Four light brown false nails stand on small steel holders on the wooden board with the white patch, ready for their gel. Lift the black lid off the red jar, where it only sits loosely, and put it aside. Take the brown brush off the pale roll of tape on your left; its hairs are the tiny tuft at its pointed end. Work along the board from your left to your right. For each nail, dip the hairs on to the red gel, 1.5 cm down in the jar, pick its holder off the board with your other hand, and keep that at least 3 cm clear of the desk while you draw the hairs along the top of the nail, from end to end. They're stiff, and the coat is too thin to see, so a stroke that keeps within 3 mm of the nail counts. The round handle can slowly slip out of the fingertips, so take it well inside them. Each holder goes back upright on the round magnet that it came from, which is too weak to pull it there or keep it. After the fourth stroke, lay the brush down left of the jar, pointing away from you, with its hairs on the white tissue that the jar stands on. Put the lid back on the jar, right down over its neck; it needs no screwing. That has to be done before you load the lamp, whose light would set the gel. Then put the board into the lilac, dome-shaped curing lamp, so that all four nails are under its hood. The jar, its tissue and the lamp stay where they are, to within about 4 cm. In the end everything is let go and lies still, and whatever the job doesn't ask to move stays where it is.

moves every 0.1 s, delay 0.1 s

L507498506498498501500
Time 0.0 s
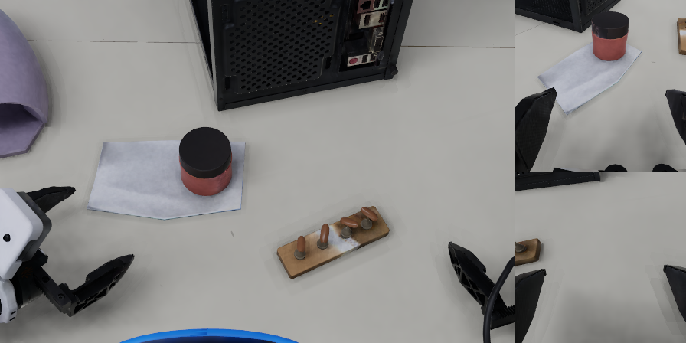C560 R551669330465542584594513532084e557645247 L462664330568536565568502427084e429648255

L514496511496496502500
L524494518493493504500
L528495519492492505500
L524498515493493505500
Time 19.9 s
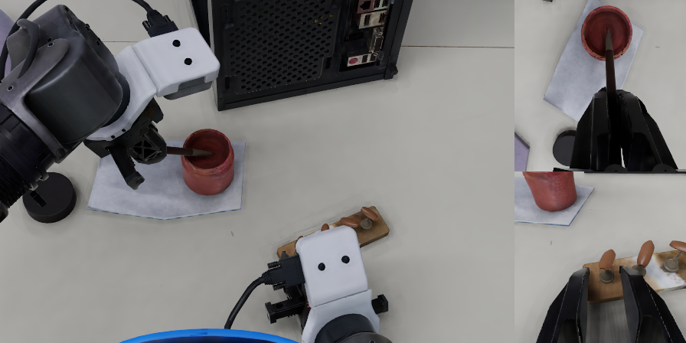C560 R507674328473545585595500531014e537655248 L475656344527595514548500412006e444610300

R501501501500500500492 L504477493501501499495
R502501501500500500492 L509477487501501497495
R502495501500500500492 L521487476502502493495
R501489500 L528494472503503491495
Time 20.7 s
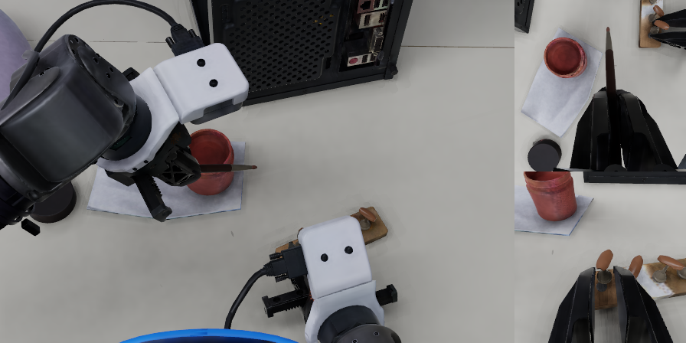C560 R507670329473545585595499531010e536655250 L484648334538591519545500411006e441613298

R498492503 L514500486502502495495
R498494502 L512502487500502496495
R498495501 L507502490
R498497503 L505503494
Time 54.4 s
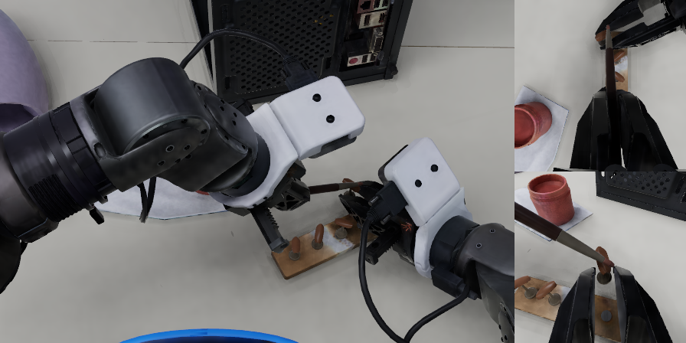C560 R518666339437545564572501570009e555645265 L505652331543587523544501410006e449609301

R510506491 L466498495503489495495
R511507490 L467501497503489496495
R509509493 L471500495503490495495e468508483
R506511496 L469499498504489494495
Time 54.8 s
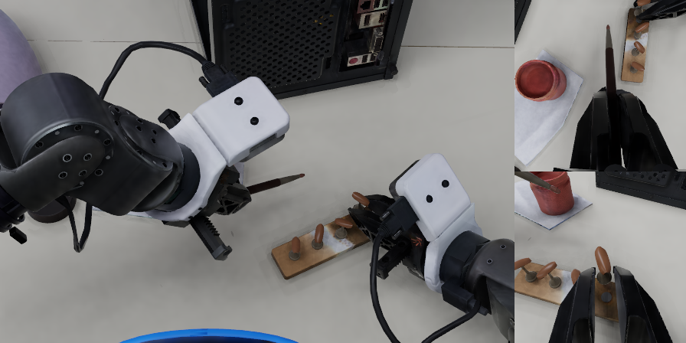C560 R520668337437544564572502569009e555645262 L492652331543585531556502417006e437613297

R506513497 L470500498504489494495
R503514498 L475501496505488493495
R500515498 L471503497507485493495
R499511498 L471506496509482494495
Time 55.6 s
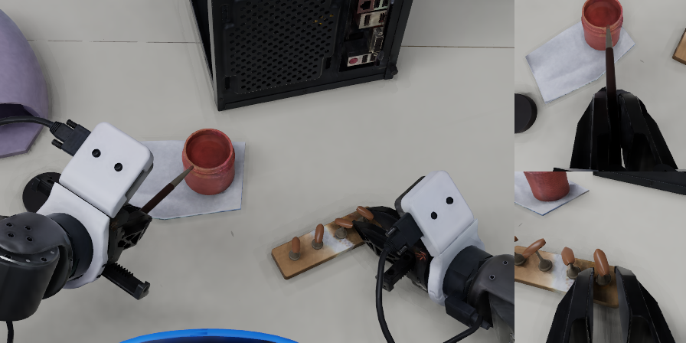C560 R522673336437543565572501569014e555646260 L472658328536573558584502446006e419621278

R500503498 L490509498513481496495
R505499493 L493508499514481496495
R511496488 L493510498513481496495
R518491482500500499517 L494514498512482496495
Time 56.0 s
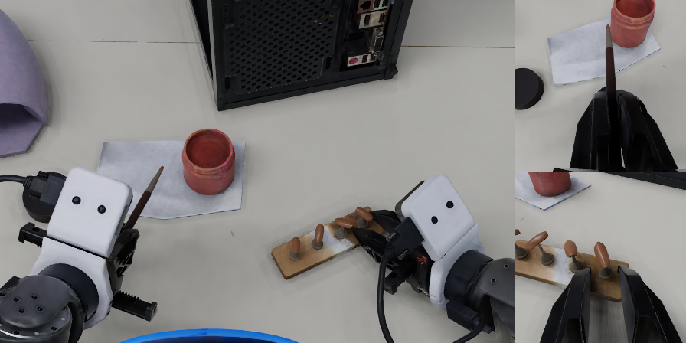C560 R523673334437545564572501570016e555646259 L468662328524562575595502467006e419631270

R522488480500500500517 L493518497511482497495
R522485479501500501526 L495522498509487498495
R523485480501500502518 L496525497506491499495
R520485482502500502520 L499524497503497500495
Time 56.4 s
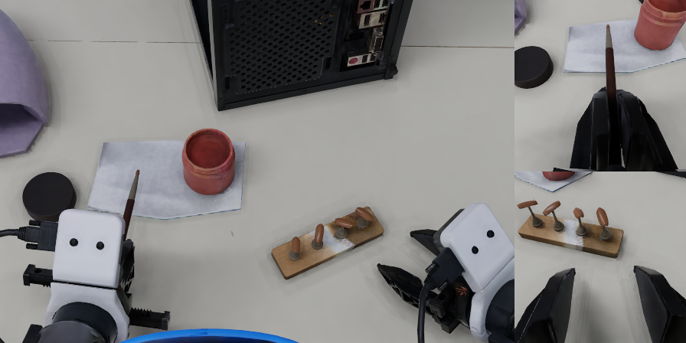C560 R530671326438547563572501570044e560643252 L466669328510552585599501488006e423640264

R517487485502500501513 L502524496
R510490492502501501507 L503516495
R505493498 L503510494
R503496500 L504505493499501500517
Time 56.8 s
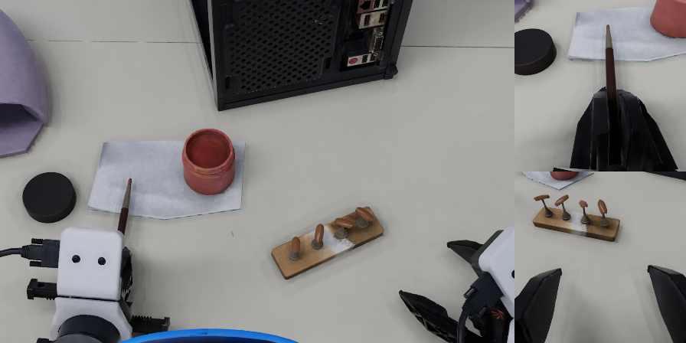C560 R535668321438545564572501570060e562640246 L465675329507549587600501491006e425643261

R503498500 L504505493499501500517
R502498500 L504504493498502500512
R502499500 L505504493
R502499499 L504503494
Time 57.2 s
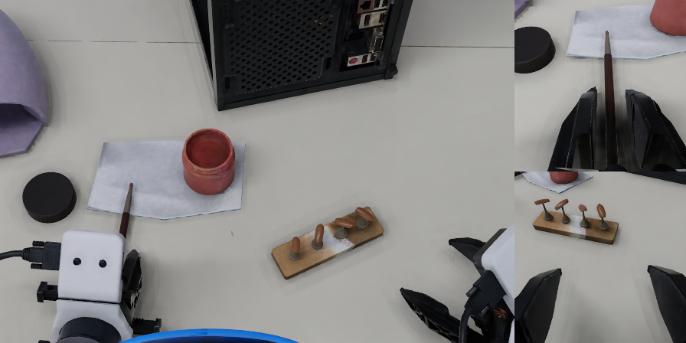C560 R535668321437544564572501570060e562640246 L465675328507550587600502491022e425643261

L503503496
L502501497
hold
hold
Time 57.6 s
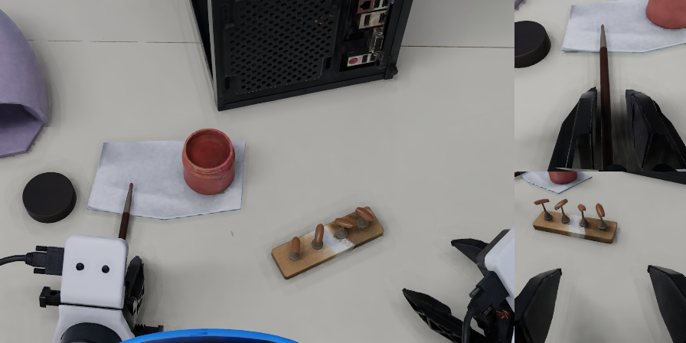C560 R535667321438544564572501569060e562640245 L466676327508550586599501490022e425643261

L500493500
L499485500
L500480501
L499479502
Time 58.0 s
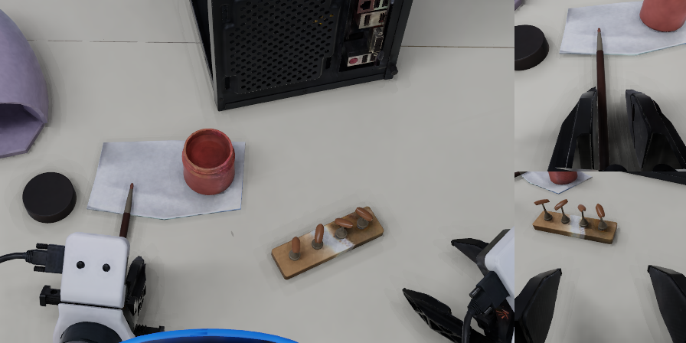C560 R535667321438544564572501569060e562640245 L466673327510551585599501488022e424642261

L491487504500500500509
L483493507500501500509
L473497512499503500521
L469499515499504499517
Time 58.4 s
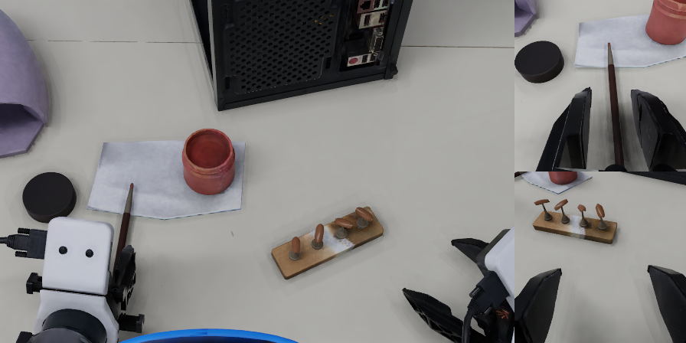C560 R535667321438544564572501569060e562640245 L463669328510552585599502487034e421639262

L473499513499502499509
L478498512500501498517
L480497511500501499516
L478498510500501500509
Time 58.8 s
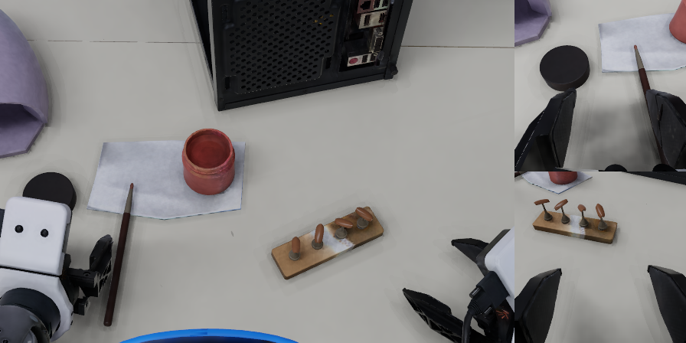C560 R535667321438544564572501569060e562640245 L455670331514554583598501482057e417633261

L482497509
L484497509
L486496508501500500508
L486496508501500501508
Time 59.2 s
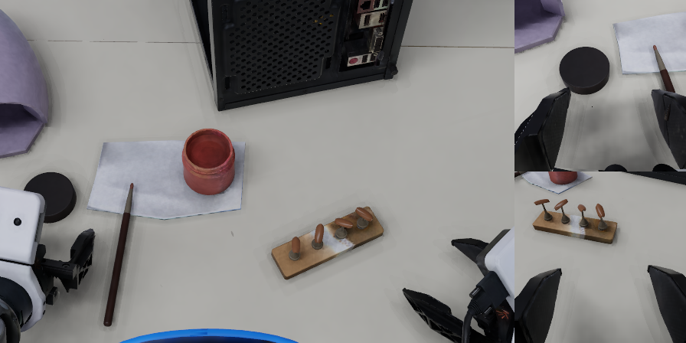C560 R535667321438544564572501569060e562640245 L450670333517555582598501480064e416630261

L486496508501499501505
L487496508
L487495508501499500500
L489494507
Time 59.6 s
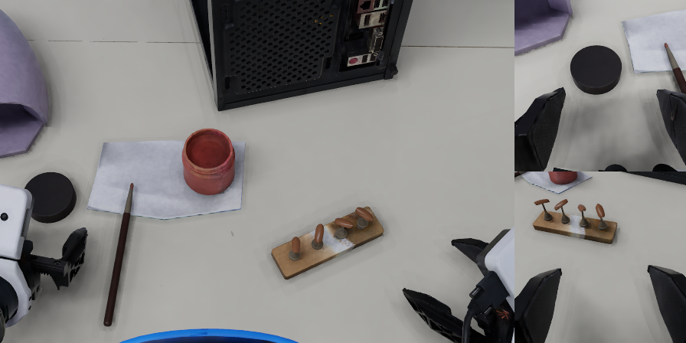C560 R535667321438544564572501569060e562640245 L448671334517556581598501479070e415629261

L491494507
L494494506e501503499
L494494506503498501500
L494495505503498501500
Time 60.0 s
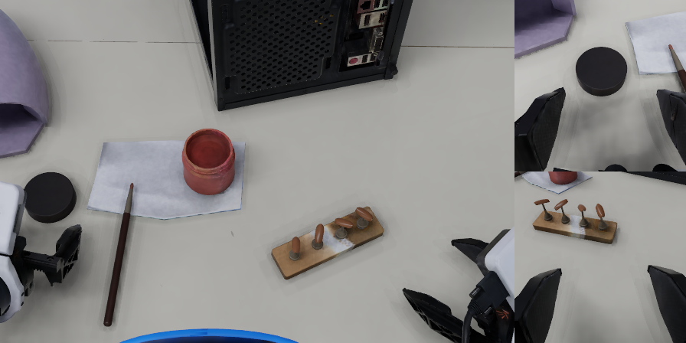C560 R535667321438544564572501569060e562640245 L446671335518556581598500479070e415629261

L495495505
L496496504
L497498503
L498498502
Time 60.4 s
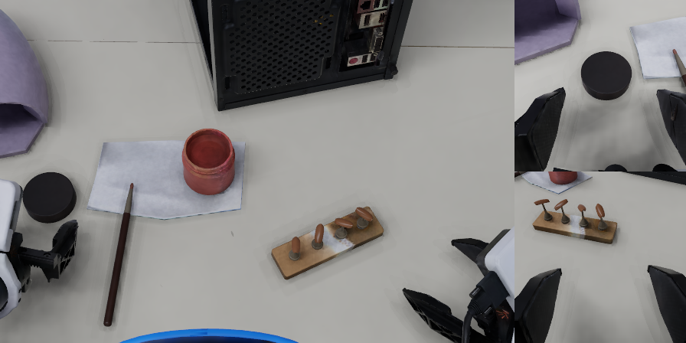C560 R535667321438544564572501569060e562640245 L446670336517555582598501480070e415629261

hold
hold
hold
hold
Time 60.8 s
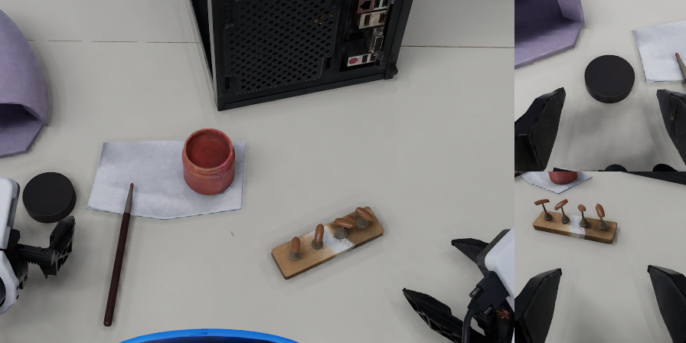C560 R535667321438544564572501569060e562640245 L445669336516554582598501480070e415630261

L502505505
L503508512
L503512517499500500496
L502515517
L502515516498500501495
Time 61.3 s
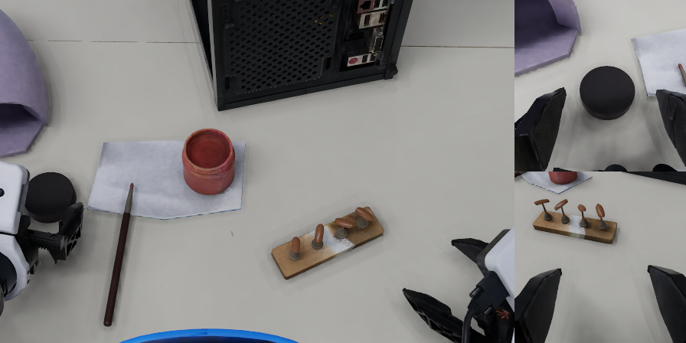C560 R535667321438544564572501569060e562640245 L447671341517553583598500480068e418633264

L501514514
L501510507
L500506502
L500501500500501501477
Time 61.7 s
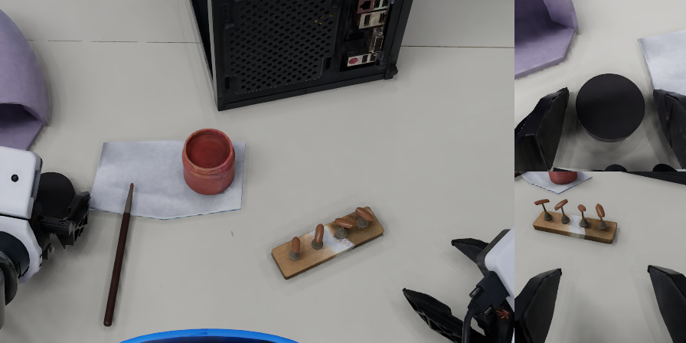C560 R535667321438544564572501569060e562640245 L447675345516555582598500480064e421635268

L501500500500501501477
L502500501500501500488
L501500501500500500494
L500500500500500500494
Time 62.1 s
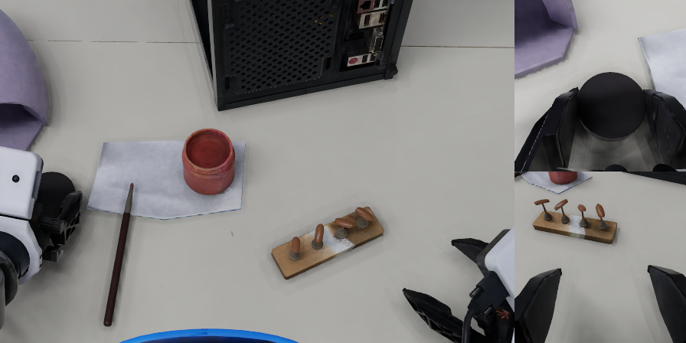C560 R535667321438544564572501569060e562640245 L447675345516555582598501480048e421635268

L501500500500500500494
L501500500500500500504
hold
L506489500
L510478502
L521465504500503500500
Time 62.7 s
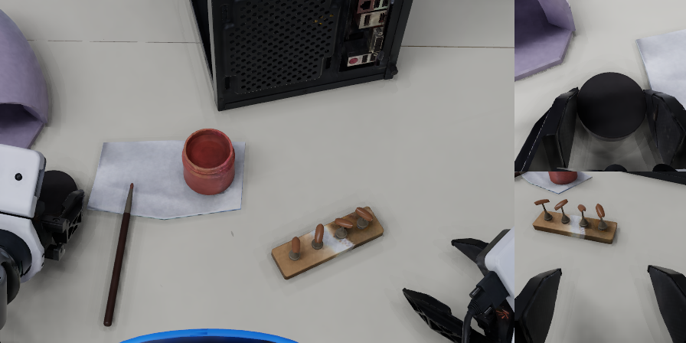C560 R535667321438544564572501569060e562640245 L449673345517555582598501479048e421634269

L527458506500504500500
L535468506499508500500
L537482505499511500500
L536492505499512500500
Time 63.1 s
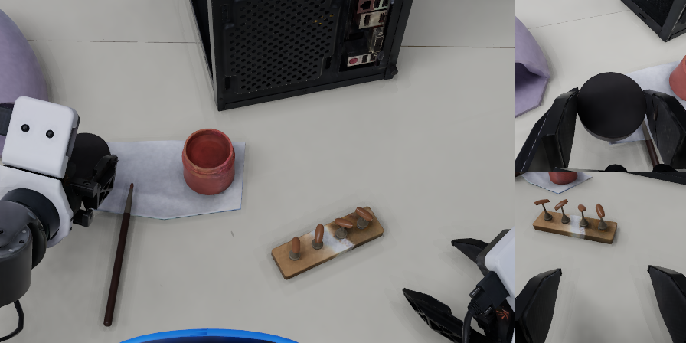C560 R535667321438544564572501569060e562640245 L459660348523554581596501472048e421631275

L537497505498513500500
L537498506499513500500
L534499507499512501500
L519501504499507501500
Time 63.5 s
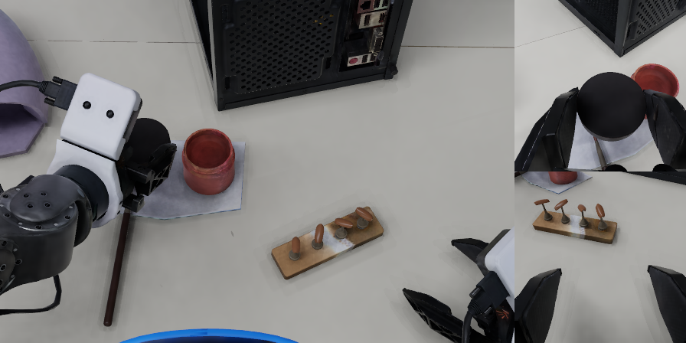C560 R535667321438544564572501569060e562640245 L473658350536554576590500457048e426631281

L515501504499506501500
L517500504500506501500
L520498505501506501500
L516499505500505501500
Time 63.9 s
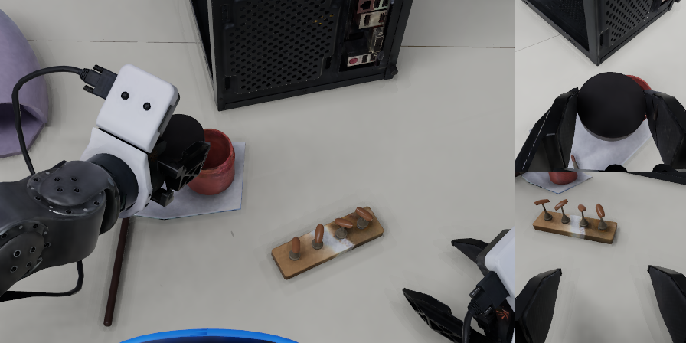C560 R535667321438544564572501569060e562640245 L481658351542555572586500449048e430631285

L513499504500505500500
L509499504500504500500
L506501503
L505503503
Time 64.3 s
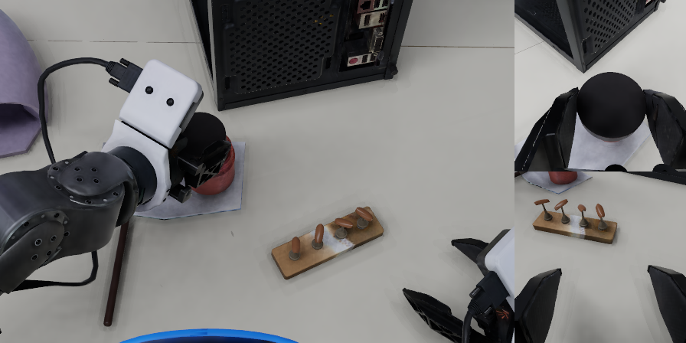C560 R535667321438544564572501569060e562640245 L485659351546556569583500444048e432630288

L504504503
L504505503501501500500
L503504502
L501502501
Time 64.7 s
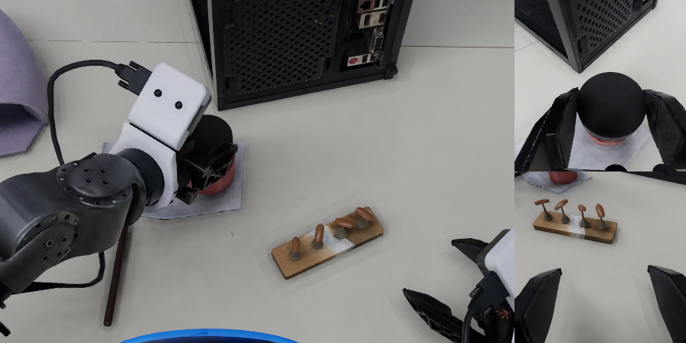C560 R535667321438544564572501569060e562640245 L486661352547556569582501443048e433631288

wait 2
L501499501
L501499501
L501499501
hold
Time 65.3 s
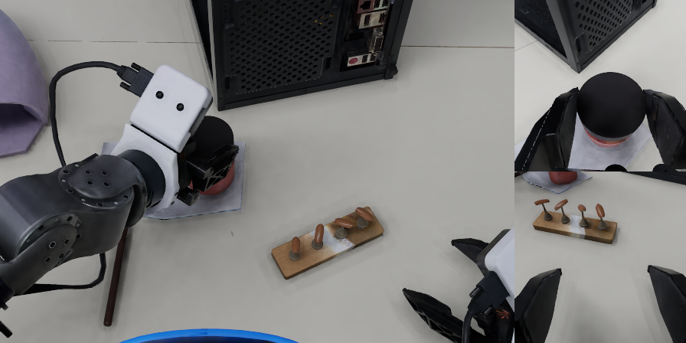C560 R535667321438544564572501569060e562640245 L486661352547556569582501443048e434631288

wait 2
L499498499505500497500
L498497497510500493500
L498495496513501491500
L499490498515501491500
